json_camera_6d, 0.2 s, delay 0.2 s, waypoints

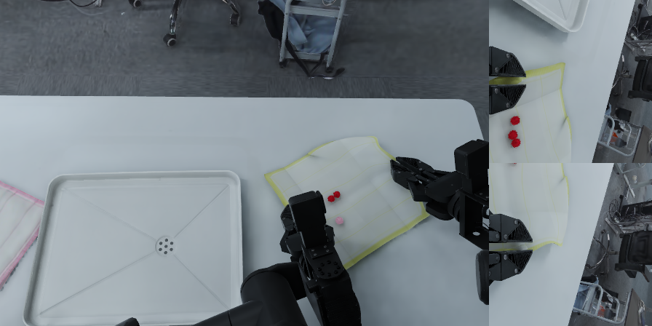R 316 3 834, -37 -39 84, 89 -40 21, 11. L 95 93 787, -12 -37 92, 96 -29 1, 11. Camera 784, 0 -47 -88
{"right": {"position": [0.316, 0.003, 0.834], "rotation": [-0.256, -0.828, -0.499, 0.891, -0.402, 0.210], "gripper": 0.011}, "left": {"position": [0.095, 0.093, 0.787], "rotation": [-0.261, -0.883, -0.389, 0.958, -0.287, 0.008], "gripper": 0.011}}

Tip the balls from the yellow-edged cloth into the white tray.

{"right": {"position": [0.297, -0.011, 0.774], "rotation": [-0.205, -0.847, -0.490, 0.932, -0.322, 0.167], "gripper": 0.000}, "left": {"position": [0.085, 0.054, 0.739], "rotation": [-0.260, -0.882, -0.394, 0.959, -0.283, 0.001], "gripper": 0.000}}
